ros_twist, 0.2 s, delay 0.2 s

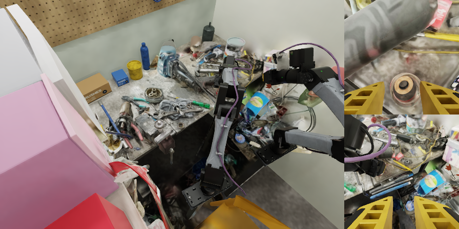R 260 -263 252, 73 -19 -66, -25 -97 -1, 22. L 456 -194 37, 35 -30 -89, -65 -76 0, 39. Camera -105 425 827, 52 -27 -81, -45 -89 0

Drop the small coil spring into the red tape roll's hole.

right_twist: {linear: {x: 0.000, y: 0.000, z: 0.000}, angular: {x: 0.00, y: 0.00, z: 0.00}}
right_gripper: {position: 0.023}
left_twist: {linear: {x: -0.003, y: 0.001, z: -0.001}, angular: {x: 0.01, y: 0.01, z: 0.00}}
left_gripper: {position: 0.035}
